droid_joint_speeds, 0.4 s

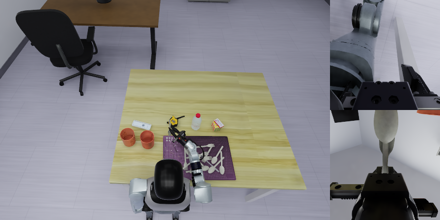R joints -25 -4 8 6 15 6 32, 374 21 193, 62 75 22, -77 64 -3, 9. L joints 11 3 24 81 11 -23 -9, 35 203 -244, 36 8 -93, -27 96 -3, 57. Camera -184 20 1184, 57 4 -82, 9 -100 1

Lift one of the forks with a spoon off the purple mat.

[0.01, 0.00, 0.01, -0.01, 0.01, 0.01, -0.01, 1.00, 0.00, 0.00, 0.00, 0.00, 0.00, 0.00, 0.00, 0.30]
